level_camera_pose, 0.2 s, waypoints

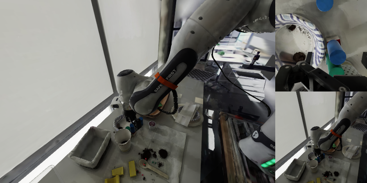R -61 493 368, 0 100 0, 63 0 -77, 88. Camera 579, -3 56 83, 100 6 0
R485623342500600500563500423088

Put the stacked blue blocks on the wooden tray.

R485623342500600500563500422088
